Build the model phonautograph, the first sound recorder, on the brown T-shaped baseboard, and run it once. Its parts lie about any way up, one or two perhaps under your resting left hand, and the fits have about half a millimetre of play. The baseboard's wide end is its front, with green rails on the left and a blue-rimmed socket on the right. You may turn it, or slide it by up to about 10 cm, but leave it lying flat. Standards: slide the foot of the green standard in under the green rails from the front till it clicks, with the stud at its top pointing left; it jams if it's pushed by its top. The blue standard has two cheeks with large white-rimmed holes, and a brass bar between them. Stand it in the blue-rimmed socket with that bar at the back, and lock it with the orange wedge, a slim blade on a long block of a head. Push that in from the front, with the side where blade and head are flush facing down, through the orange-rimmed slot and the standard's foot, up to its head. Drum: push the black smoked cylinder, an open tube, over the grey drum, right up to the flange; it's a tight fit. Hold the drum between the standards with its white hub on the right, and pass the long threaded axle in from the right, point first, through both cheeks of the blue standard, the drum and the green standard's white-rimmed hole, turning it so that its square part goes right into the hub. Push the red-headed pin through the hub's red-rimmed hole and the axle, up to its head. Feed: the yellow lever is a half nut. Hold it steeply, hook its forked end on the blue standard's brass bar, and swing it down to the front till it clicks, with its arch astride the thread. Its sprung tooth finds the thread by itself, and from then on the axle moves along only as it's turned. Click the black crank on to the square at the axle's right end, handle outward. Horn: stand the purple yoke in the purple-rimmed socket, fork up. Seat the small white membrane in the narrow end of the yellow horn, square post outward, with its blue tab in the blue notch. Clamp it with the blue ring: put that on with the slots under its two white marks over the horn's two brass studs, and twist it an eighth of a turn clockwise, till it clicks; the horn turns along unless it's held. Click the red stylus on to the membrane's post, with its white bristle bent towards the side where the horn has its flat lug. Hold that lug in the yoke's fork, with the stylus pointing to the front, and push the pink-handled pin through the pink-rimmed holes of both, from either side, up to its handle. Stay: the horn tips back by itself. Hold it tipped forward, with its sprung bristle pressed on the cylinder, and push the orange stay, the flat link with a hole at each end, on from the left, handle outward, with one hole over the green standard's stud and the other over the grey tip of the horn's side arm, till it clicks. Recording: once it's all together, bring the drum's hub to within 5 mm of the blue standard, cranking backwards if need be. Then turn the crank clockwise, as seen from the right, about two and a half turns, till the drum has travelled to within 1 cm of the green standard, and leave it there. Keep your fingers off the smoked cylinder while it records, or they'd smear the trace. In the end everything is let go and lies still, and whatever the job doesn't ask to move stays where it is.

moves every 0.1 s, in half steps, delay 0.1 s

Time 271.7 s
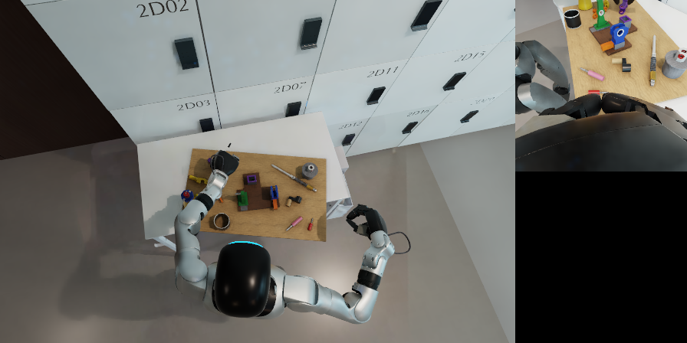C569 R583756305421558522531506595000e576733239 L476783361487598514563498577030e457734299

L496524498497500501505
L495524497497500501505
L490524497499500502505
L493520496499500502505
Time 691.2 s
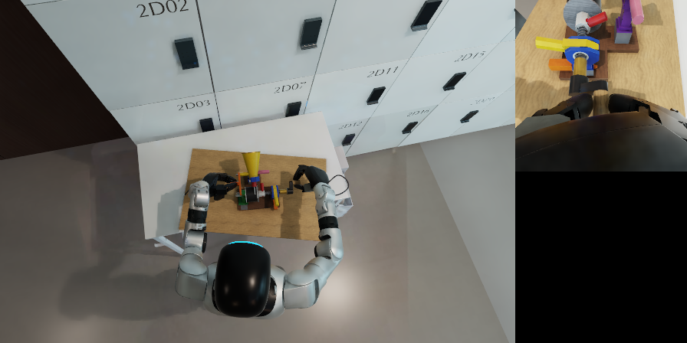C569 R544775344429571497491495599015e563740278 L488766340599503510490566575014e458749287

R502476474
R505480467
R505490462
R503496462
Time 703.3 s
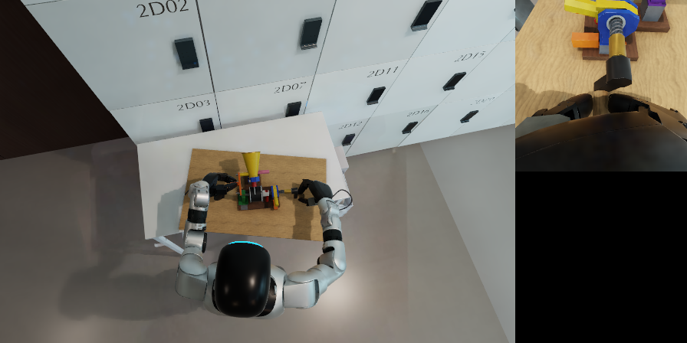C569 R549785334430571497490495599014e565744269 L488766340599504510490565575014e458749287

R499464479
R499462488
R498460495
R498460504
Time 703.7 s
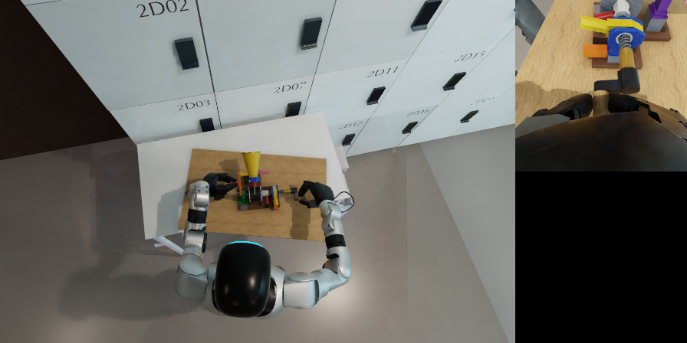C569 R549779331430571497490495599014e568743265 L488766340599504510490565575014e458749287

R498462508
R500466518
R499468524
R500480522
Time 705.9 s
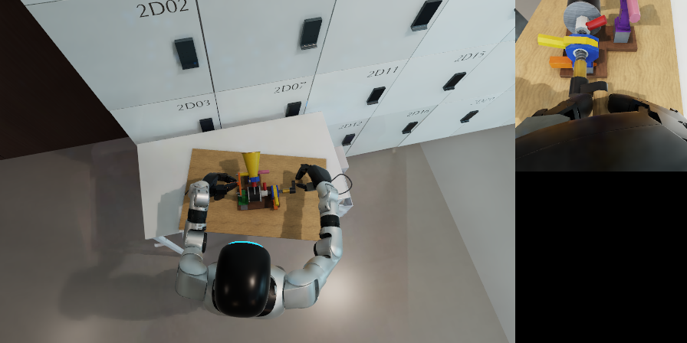C569 R546775345428569496491496599014e561739280 L488766340599503510490565575014e458749287

R502540496
R502542487
R503536481
R502536472
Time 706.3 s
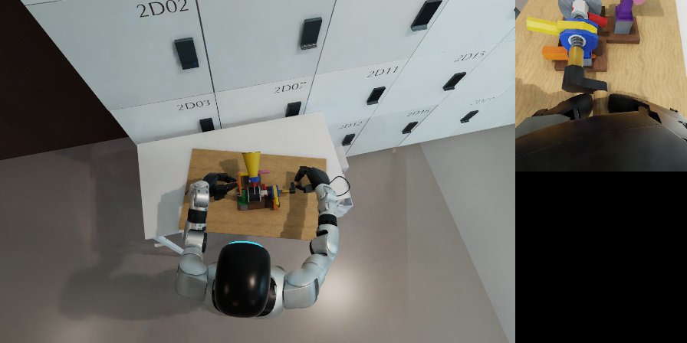C569 R546781345428569497491495599014e559740281 L488766340599503510490565575014e458749287

R501528465
R502520463
R501506465
R502500463
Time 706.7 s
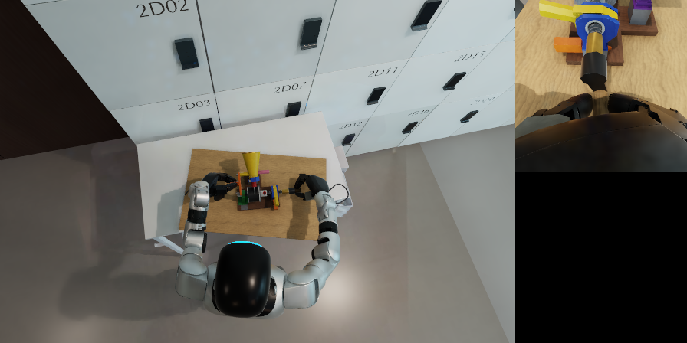C569 R546785339429570496490495599014e561743275 L488766340599503510490565575014e458749287

R502492463
R501484465
R502478470
R502472474
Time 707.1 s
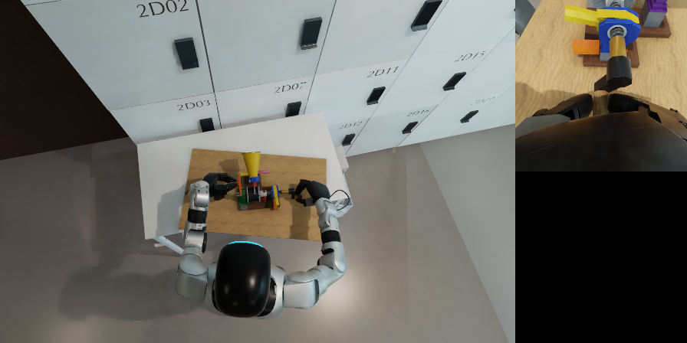C569 R547784333429571496490495599014e565744268 L488766340599503510490565575014e458749287

R500466482
R499462488
R499462497
R498462504
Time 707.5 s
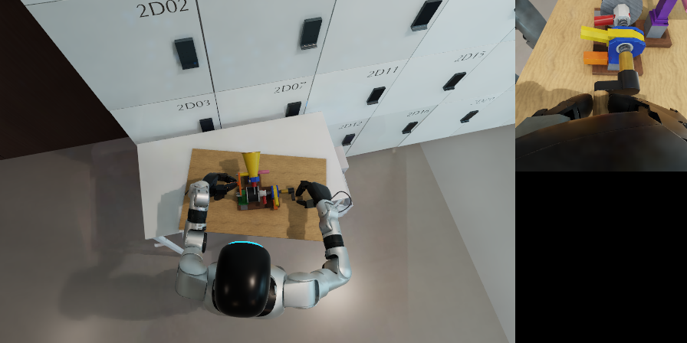C569 R546778330429571496490495599014e568743265 L488766340599503510490565575014e458749287

R498466513
R499468520
R500478527
R499486529
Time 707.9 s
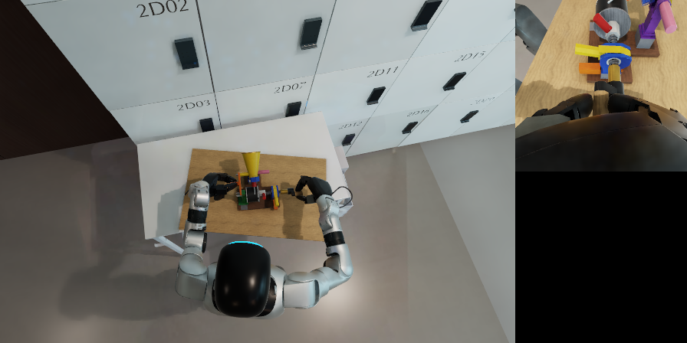C569 R545772333429571497490495599014e568741267 L488766340599503510490565575014e458749287

R499496533
R499500535
R500502522
R500508518
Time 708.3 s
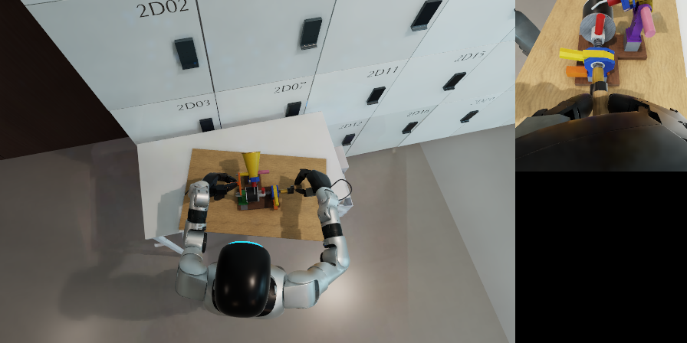C569 R545770339428570496491496599014e566740273 L488766340599503510490565575014e458749287

R499510520
R500514522
R500510513
R502512510
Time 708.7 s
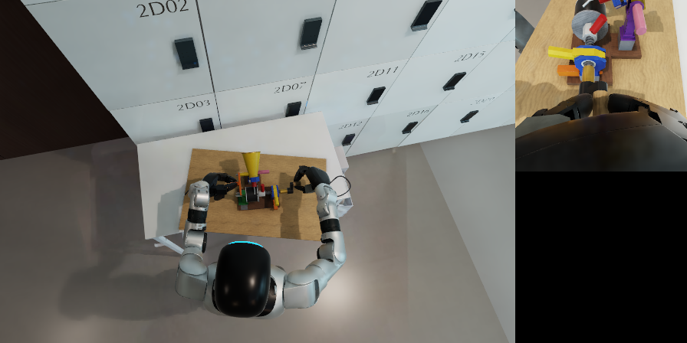C569 R544772342428569496491496599014e564740276 L488766340599503510490565575014e458749287

R501512507
R500516509
R500518509
R501516507
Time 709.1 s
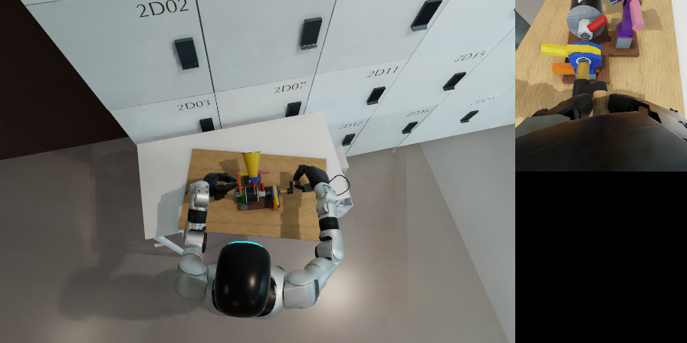C569 R544773344428569496491496599014e563740278 L488766340599503510490565575014e458749287

R503510504
R502506501
R502504501
R502504501
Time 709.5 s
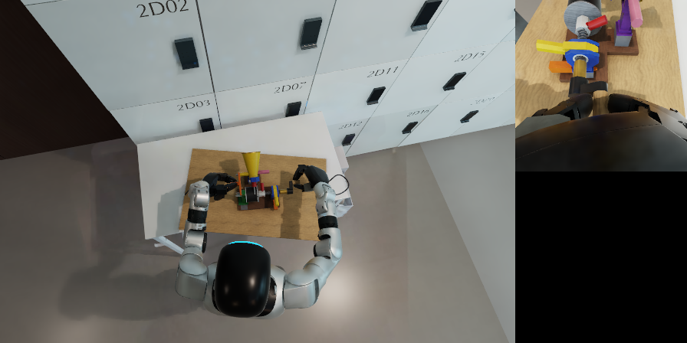C569 R544775344428569496490496599014e562740279 L488766340599503510490565575014e458749287

R503504499
hold
hold
hold
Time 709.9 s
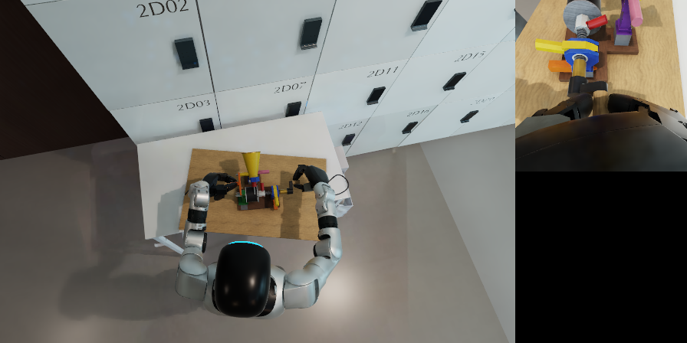C569 R544775344429570496490495599014e562740279 L488766340599503510490565575014e458749287

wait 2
L498500499
L496500503500498500490
R503500499499500502519 L496500503500498500519
R502500501499500502519 L497500501500498500519
R502500501498500499516 L497500501500498500515
R497498501500500500510 L494498504502498501511
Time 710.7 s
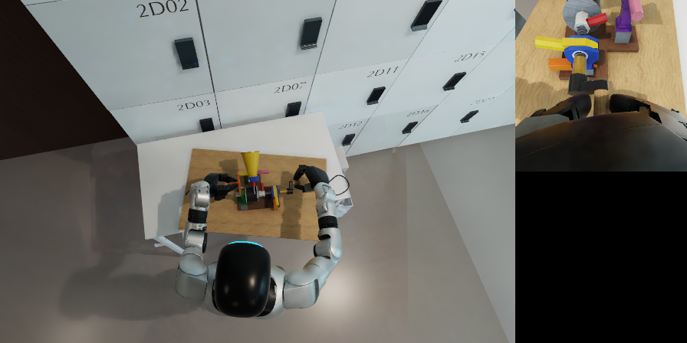C569 R545775344429570497491496600019e562740279 L489767340600503509491566574018e458749287

R496496500500500500508 L491498505502498501508
R495496502502498501507 L494498504502498501507
R498500499500500500506 L494498504502498501506
R500502500499500502506 L496498503502500501506
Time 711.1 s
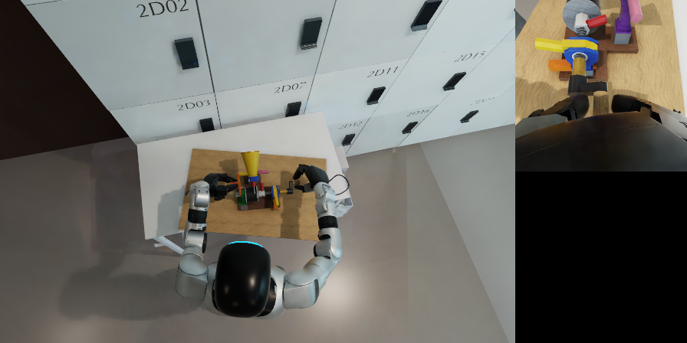C569 R544775344429570497491496600023e562740279 L488767340599503510490566574022e458749287

R498500499499500502505 L497498501502500501506
R500500500499500502505 L500498500502500501505
R497498501502500501505 L500498500500500500505
R497500501500500500505 L500500500500500500505
